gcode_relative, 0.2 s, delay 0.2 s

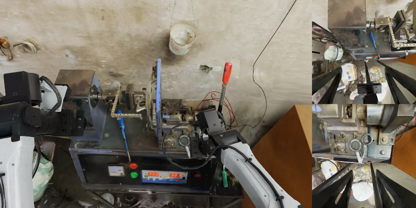R 284 -133 106, 29 12 -95, 7 -99 -10, 53. L 272 275 309, 45 -1 -89, -1 -100 1, 98. Camera -5 -10 861, 53 5 -85, 5 -100 -3

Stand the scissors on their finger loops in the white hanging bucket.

T1 G91 G1 X0.0 Y3.3 Z-14.1 A0.1 B0.4 C0.0 S52.3
